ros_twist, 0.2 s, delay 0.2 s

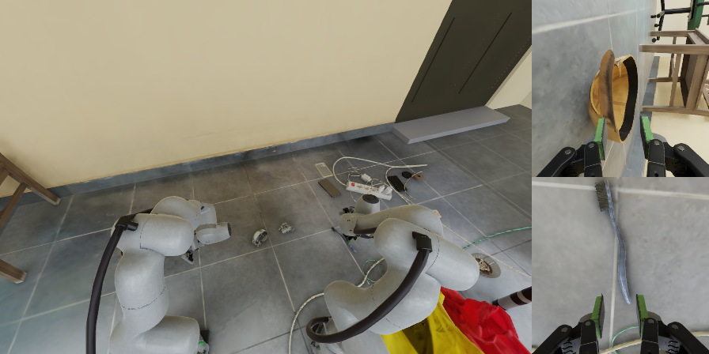R 423 -511 74, -3 -2 -100, 34 -94 1, 40. L 414 457 113, -8 95 -29, -3 29 96, 42. Camera -123 -32 1154, 70 -3 -72, -5 -100 -1

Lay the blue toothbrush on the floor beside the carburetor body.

right_twist: {linear: {x: 0.001, y: 0.002, z: 0.001}, angular: {x: 0.00, y: 0.00, z: -0.01}}
right_gripper: {position: 0.040}
left_twist: {linear: {x: 0.000, y: 0.000, z: 0.000}, angular: {x: 0.00, y: 0.00, z: 0.00}}
left_gripper: {position: 0.042}
